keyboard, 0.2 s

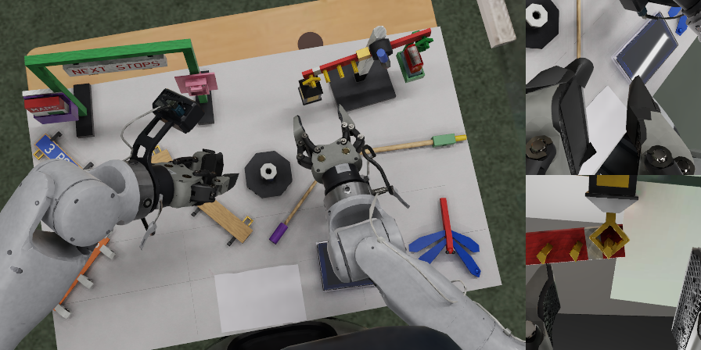R 91 1030 274, -24 35 91, -95 11 -29, 66. L -54 921 156, 69 69 24, 70 -55 -45, 17. Camera 1186, 0 99 17, 100 0 0

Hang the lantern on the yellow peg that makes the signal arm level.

R> d1 s1
